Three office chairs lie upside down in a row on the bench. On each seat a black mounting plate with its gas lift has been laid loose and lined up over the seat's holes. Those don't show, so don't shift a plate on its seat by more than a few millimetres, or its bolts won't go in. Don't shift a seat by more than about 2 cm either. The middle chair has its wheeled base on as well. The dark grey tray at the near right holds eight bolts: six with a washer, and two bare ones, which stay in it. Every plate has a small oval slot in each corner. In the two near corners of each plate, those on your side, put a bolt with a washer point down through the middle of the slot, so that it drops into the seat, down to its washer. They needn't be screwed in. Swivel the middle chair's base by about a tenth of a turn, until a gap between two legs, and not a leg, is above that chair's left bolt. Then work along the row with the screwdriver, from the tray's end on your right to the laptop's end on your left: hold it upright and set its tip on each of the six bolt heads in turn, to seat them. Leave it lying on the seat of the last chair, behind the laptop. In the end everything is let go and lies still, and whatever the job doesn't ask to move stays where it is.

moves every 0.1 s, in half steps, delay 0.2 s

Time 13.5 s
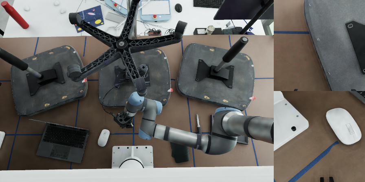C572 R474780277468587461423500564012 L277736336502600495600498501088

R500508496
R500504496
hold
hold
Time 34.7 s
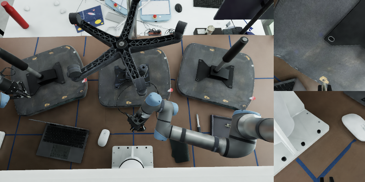C572 R489772271461580454425502566013 L322748324545587478547498588013

R468556505494482508490 L464570544496492496490
R484544505496490504490 L481562525
R492532502 L493552512
R496520500 L498534506
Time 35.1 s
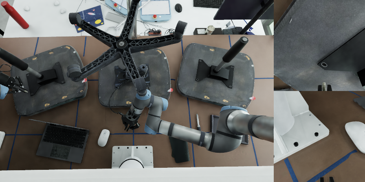C572 R482779271465575443415501553013 L313755333548585478542500591013

R498510500 L500520502
R498504498 L500510502
L500506500
hold
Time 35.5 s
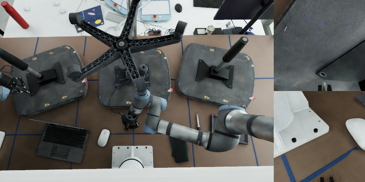C572 R481782272466574443415501552012 L313759334549585478541500591013

hold
hold
hold
hold
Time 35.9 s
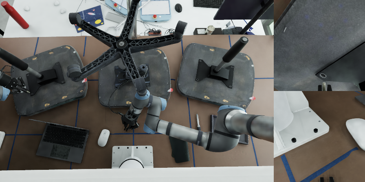C572 R481782272466574442414501552012 L313760334549585478541500591013

hold
L502500500
L502502500
L502504500
L502506498
L502508498
L502508498
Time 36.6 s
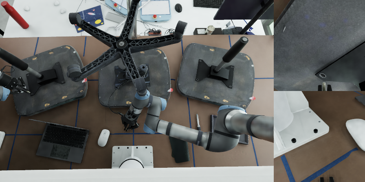C572 R481782272466574442414500552012 L313760334549585478541500591013

L500508498
L500506498
L500506498
L502506498
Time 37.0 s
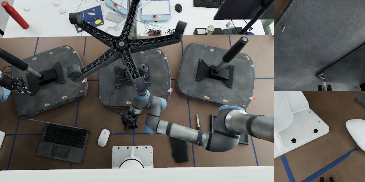C572 R481782272466574442414500552012 L313761334549585478541500591013

L502508498
L502508498
L502508498
L500508500
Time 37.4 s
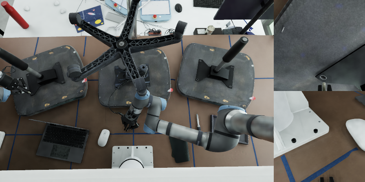C572 R481782272466574442414500552012 L313762334549585478541500591013

L500508500
L500508500
L500508500
L500508500
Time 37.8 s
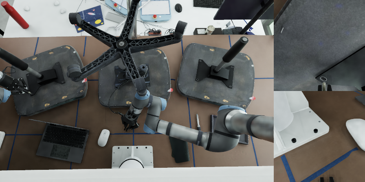C572 R481782272466574442414500552012 L313763334549585478541500591013

L500508500
L500508500
L500508500
L500508500
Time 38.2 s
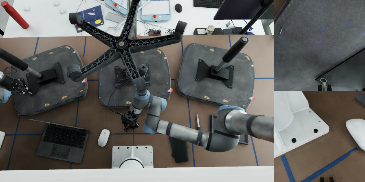C572 R481782272466574442414500552012 L313764334549585478541500591013

L500508500
L500508500
L500508500
L500508500
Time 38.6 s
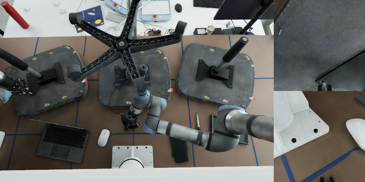C572 R481782272466574442414501552012 L313765334549585478541500591013

L500508500
L500508500
L500508500
L500508500
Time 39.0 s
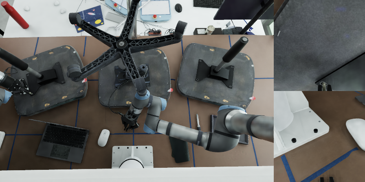C572 R481782272466574442414501552012 L314766334549585478541500591013

L500506500
hold
hold
hold
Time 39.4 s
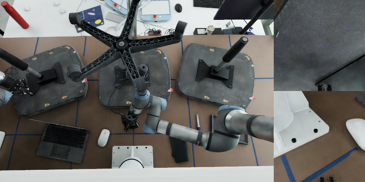C572 R481782272466574442414501552012 L314767334549585478541500591013

hold
hold
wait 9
R500500500500500500514 L500498500500502500514
R500500500500500500506
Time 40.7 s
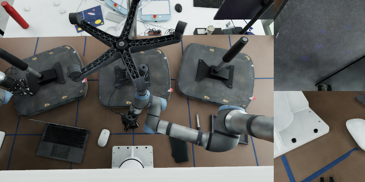C572 R481782272466574442414500552012 L314767334549584478541500591013

R500498500500500500509 L500498500500502500509
R500496502500500500509 L498498500500500500509
R502484504 L496494500500500500505
R504474506 L494490502500500500495
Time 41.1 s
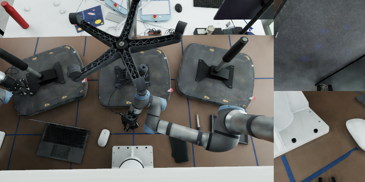C572 R481782272466574442414500552019 L314767334549584478542500591021

R508452512 L488474504
R513434515 L484460507
R533422515508496498500 L482440503
R555414514516490495500 L480424499502502500500
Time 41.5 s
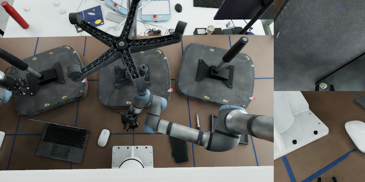C572 R481779272466574442414500552021 L313765334549584478542500591021

R596428504530480493500 L499418472508508500500
R632444498542470488500 L518416449512514499500
R674466489551458486507 L558430413520526501500
R703482482555448484507 L591444386528536501500
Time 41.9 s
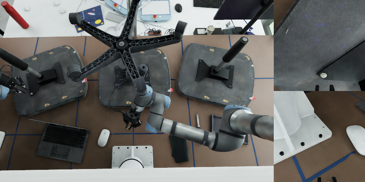C572 R487769274469578446413499548021 L311757334548585478543499590021

R723492479553440482514 L631456376534544503500
R733496478547434482514 L659466373538552502500
R739498482539428482508 L686468390540558504500
R742498486529424485507 L702470407542560506500
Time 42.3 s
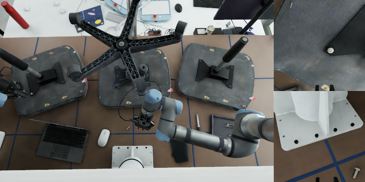C572 R509767273483590460405495530027 L321750322545587481555490583021

R742498490521418487500 L717474433544562506500
R742498492513416487500 L726476453546564506500
R742496494505412488500 L733482468546564506500
R740496496499410488500 L735486478546564506500
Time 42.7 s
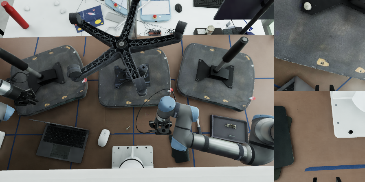C572 R538767271500595470400499499035 L344747311538591485574479564021

R740494498496406488500 L737492482546562506500
R740494502493406486500 L738496484546562504500
R742492504491404484500 L739498482546562504500
R743492508489404482500 L739502478548560504500
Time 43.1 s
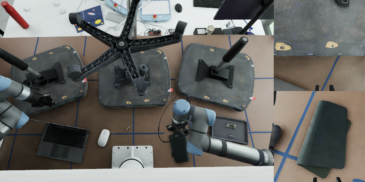C572 R567767271515596474407504462035 L371745308532595494589472537021

R743490510489404480500 L737506470548560504500
R741490514487404481500 L737508464550558502500
R741490518487404479500 L734512454552558502500
R739492520487404479500 L734516446554558500500
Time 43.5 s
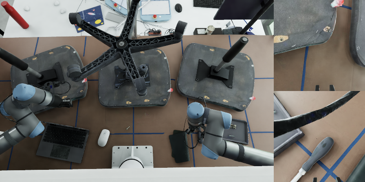C572 R596766271530593480430508429035 L400746306529595505595470507021

R739492524485404477500 L727524432556558500500
R739492526483404475500 L723530421560558497500
R725500527483410475500 L712542405562558495500
R711508525483414477500 L704550391566558493500
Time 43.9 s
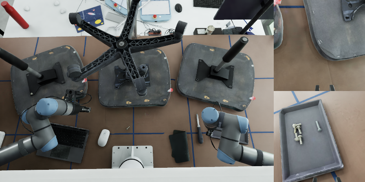C572 R624765274545589490464508407035 L427748300531593519594473477021

R675522521485430479500 L687564374568558491500
R643534518487444483500 L672578361570558489500
R599538512492464488500 L650590360566552489500
R564540507494478492500 L632600362562548489500
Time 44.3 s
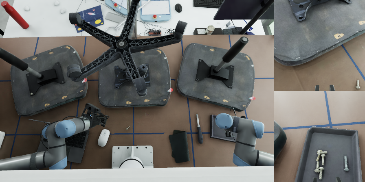C572 R649766277554584502499503400035 L452754289540585534584482448021

R538530504496488496500 L603600386552538490500
R522520501498494498500 L582598408542530492500
R512512499 L556582440528518495500
R508506500 L537568464516510495500
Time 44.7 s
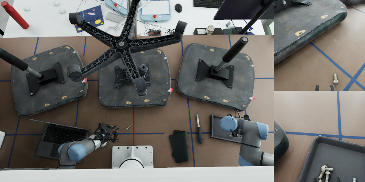C572 R658771278557582506511500401035 L468766273552573545570495429021

R504504500 L521546481508506498500
R504502500 L512528492
L506516496
L504508496
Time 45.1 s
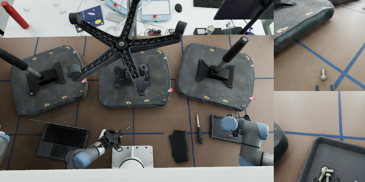C572 R659772279557582507511500401035 L474774268556567548565500424021

L502506498
L502504498
L502502498
L500502498
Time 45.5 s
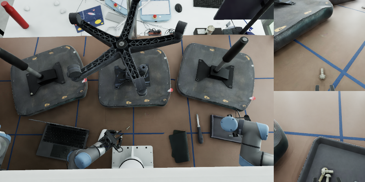C572 R660772279557582507512500401035 L474775268556567549565501424021

hold
hold
hold
hold
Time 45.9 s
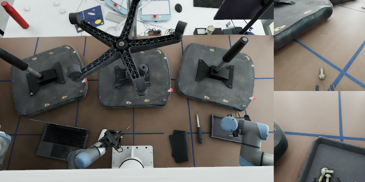C572 R660772279557582507512500401035 L474776268556567548565500424021

R504504500500498502500 L504502506
R510510500500498504500 L510506512
R524522501498494508500 L523514525500498500500
R540532500499492512500 L536520537
R546538500497490514500 L542526544
R550542500499492514500 L546528548500496500500
R542540500499494512500 L542530542
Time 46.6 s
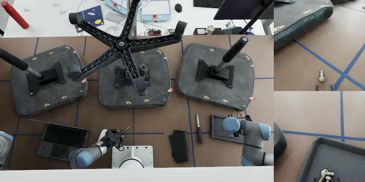C572 R662774279554584508514500401035 L477777270556567548565500424021

R534538503498496508500 L536528537
R524528501 L525522527
R516522501 L515516517
R508514502 L508510512
